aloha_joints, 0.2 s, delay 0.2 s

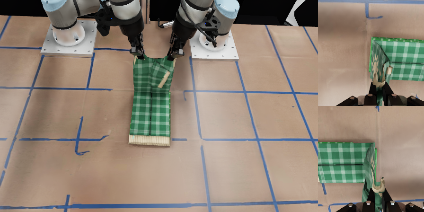R joints 117 -96 111 -111 -80 121, 334 -5 254, 1 21 -98, -100 6 1, 12. L joints -104 -76 -117 -74 78 -105, 338 100 254, 0 -21 -98, 100 1 0, 12. Camera 860 6 810, -50 7 -86, 3 100 7
[-1.811, -1.319, -2.034, -1.300, 1.369, -1.826, 0.13, 2.038, -1.674, 1.932, -1.940, -1.397, 2.108, 0.13]

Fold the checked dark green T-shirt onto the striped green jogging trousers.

[-1.810, -1.339, -2.023, -1.312, 1.365, -1.818, 0.00, 2.029, -1.665, 1.924, -1.928, -1.387, 2.100, 0.00]
